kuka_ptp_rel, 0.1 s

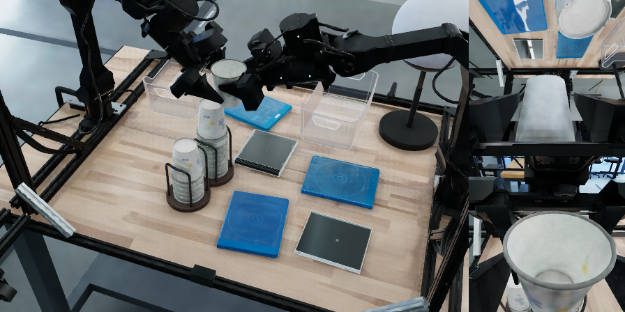R joints 19 96 83 -10 18 8, -117 32 319, 1 94 -35, 100 -1 0, 70. L joints -21 88 84 -39 -16 -14, -115 47 287, -1 -76 -65, 100 -1 0, 70. Camera -977 -293 917, 70 26 -66, 34 -94 0

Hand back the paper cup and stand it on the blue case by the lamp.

R: GRIP(68.3)
L: PTP_REL {A1 -0.19, A2 0.00, A3 -0.07, A4 -0.01, A5 -0.20, A6 0.06}
L: GRIP(64.7)
